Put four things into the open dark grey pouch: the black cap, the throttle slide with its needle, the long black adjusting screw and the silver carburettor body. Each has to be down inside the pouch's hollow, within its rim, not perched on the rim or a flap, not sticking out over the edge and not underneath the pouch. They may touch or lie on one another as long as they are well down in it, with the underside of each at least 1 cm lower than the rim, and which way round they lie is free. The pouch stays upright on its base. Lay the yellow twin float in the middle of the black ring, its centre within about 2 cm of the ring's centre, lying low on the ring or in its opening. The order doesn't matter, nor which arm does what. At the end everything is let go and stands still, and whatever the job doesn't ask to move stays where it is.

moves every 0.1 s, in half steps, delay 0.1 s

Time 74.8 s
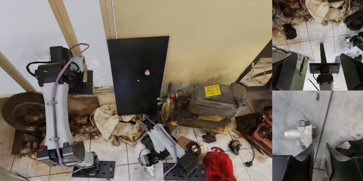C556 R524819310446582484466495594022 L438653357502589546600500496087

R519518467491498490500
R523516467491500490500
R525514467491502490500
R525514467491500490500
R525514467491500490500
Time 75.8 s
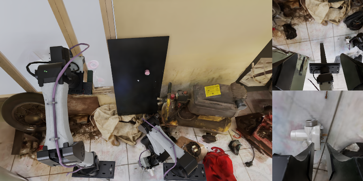C556 R525821306449584482464499593022 L438653357502589546600500496087

hold
R503506497498498501514
R506510494498496501514
R510514491497494499509
R512514484497490499500
R508510487498492501500
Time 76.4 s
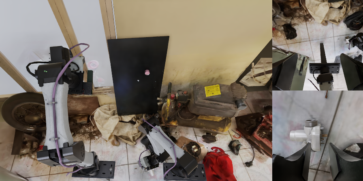C556 R526823306449584481464499593036 L438653357502589546600500496087

R505506490500492500500
R504502492500494500500
R503500497
hold
hold
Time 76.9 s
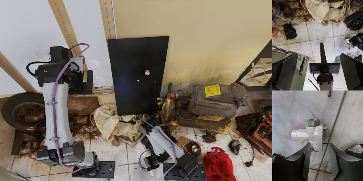C556 R526824305450584480463499593036 L438653357502589546600500496087

R501500496
hold
hold
R501506497
R499512498
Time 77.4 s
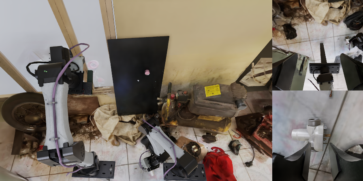C556 R527824305450584480461499592036 L438653357502589546600500496087

R499516498
R499516498
R499516498
R499518498
R501518497
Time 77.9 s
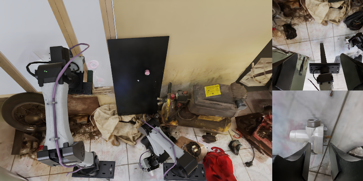C556 R526827305450584480461499592036 L438653357502589546600500496087

R501516497
R501510497
R499504498
hold
hold
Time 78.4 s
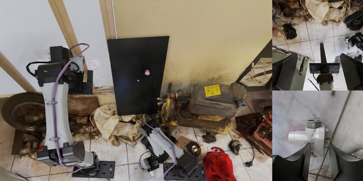C556 R527829305450584479460499592036 L438653357502589546600500496087

hold
R499500498498502501464
R499500498498500501464
R498500501499500503480
R498500501499500503479
R498500501499500503479
hold
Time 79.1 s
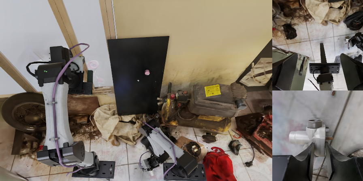C556 R527829304450584479460499592022 L438653357502589546600500496087

hold
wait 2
R489488512
R480476523
R480450523
R480422523
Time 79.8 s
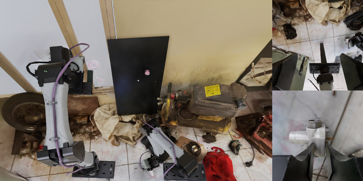C556 R527829304451584478460501592022 L438653357502589546600500496087

R480386523
R485368518
R488356516503502503490
R489352518505504503490
R505376541506518504490
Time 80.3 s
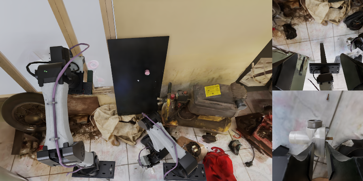C556 R525805307451584477460501592022 L438653357502589546600500496087

R520402561505532503490
R536454572503542503490
R542484571503542501490
R529498545502528499490
R525508551503526501490
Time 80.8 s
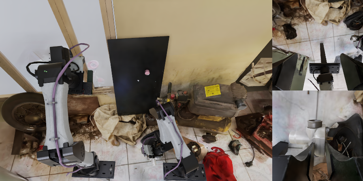C556 R532796320446584493486499599022 L438653357502589546600500496087

R528514562504530501490
R527512550503528501490
R534516552502532499490
R533520550500536500490
R527516539498530501490
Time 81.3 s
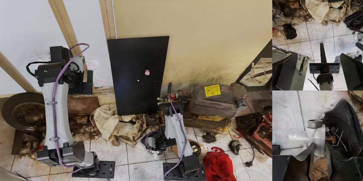C556 R537800331445583506503496600022 L438653357502589546600500496087

R533518550500536500490
R535518556500540500490
R528516548499536498490
R534516554499540498490
R536518560499542498490
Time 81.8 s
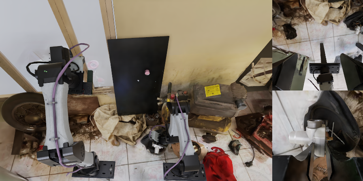C556 R543805341447583517524495597022 L438653357502589546600500496087

R531516551500538500490
R530532547499536498490
R524544549502532499490
R522554543500530500490
R519552534499524498490
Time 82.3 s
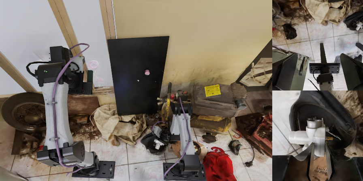C556 R548814348451584526542497591022 L438653357502589546600500496087

R513540527501516497490
R505532522502510499490
R502526514502508499490
R502522512502508499490
R502516514502508499490
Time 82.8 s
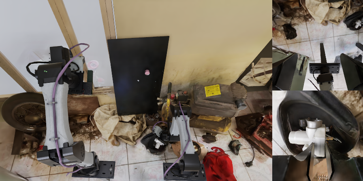C556 R549821351453584527545497589022 L438653357502589546600500496087

R502514514504508499490
R504512518504506499490
R504514518504506499490
R504518518504506499490
R504516511504506499490
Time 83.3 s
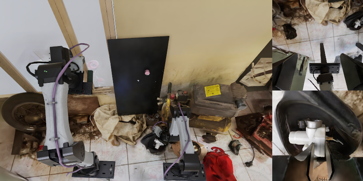C556 R549824352453584527547498588022 L438653357502589546600500496087

R506514511506504498490
R508512504503504497490
R510510497503506495490
R510510497502506493490
R510510497502506493490
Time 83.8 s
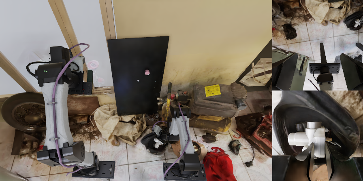C556 R548824353451583528547498588022 L438653357502589546600500496087

R510510497502506493490
R510510497502506493490
R510510497502506493514
R510510497502506493514
R509510495502506493513
R509504501503504495500
R505500509503504497500
R503498510
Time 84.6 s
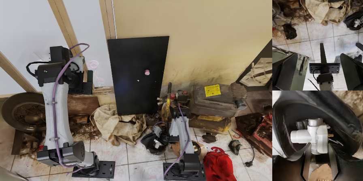C556 R549826352453584528547497588035 L438653357502589546600500496087

R502498506
R500486521
R501474535
R499446536
R500418534
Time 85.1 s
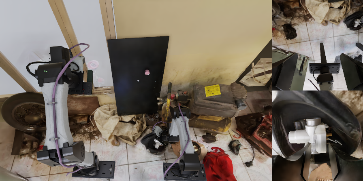C556 R550825353455584530549496587035 L438653357502589546600500496087

R500380525
R500364506
R498364473
R499370450
R498412461
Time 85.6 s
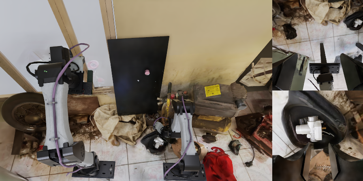C556 R550805352455584529549496587035 L438653357502589546600500496087

R498450492
R499476523509498501500
R500480532511498501500
R500480532511498501500
R500480532511498501500
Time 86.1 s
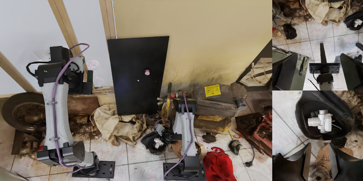C556 R550798345455585527549499587035 L438653357502589546600500496087

R499482530509498501500
R499486523506498500500
R499494511
hold
R498502494
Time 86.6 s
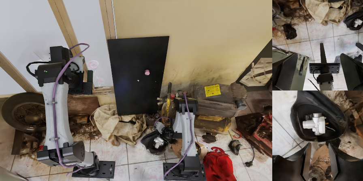C556 R550796349455584530549495587035 L438653357502589546600500496087

R498502494
R498500494
R498500494
R499500496
hold
hold
R499500496
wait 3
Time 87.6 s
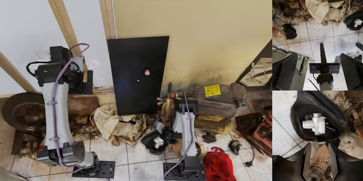C556 R550796349455584530548495587035 L438653357502589546600500496087

hold
hold
hold
hold
hold
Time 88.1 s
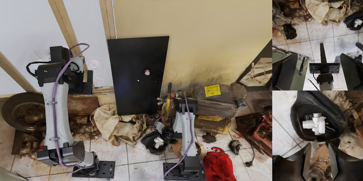C556 R550796349455584530548495587035 L438653357502589546600500496087

hold
hold
hold
hold
hold
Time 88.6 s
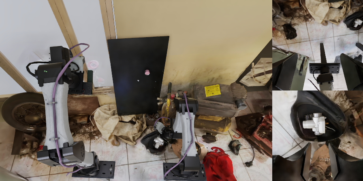C556 R550796349455584530548495587035 L438653357502589546600500496087

done
